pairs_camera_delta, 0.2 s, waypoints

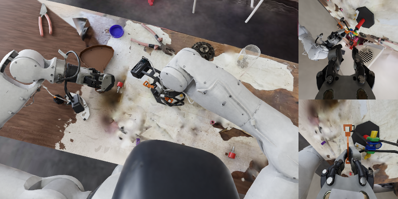R 38 -34 716, -22 18 96, 61 -74 27, 3. L -140 -67 646, 87 13 48, -37 -45 81, 28. Camera 868, 0 -32 -95

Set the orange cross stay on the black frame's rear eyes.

R: position x=+3 y=-2 z=+8 rotation rx=-0.1 ry=-0.1 rz=+0.3 grip=-3 | L: position x=+0 y=+0 z=+0 rotation rx=-0.1 ry=+0.0 rz=+0.0 grip=+1
